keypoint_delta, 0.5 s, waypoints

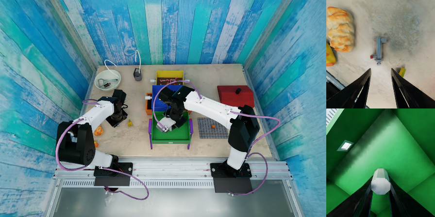R 26 721 302, -19 97 -17, -70 -1 71, 26. L -285 791 365, -24 97 10, 68 9 72, 42. Camera 852, -2 87 49, 100 2 0

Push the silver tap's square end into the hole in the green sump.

R500500500482500519518500482 L499499499499501492505501499
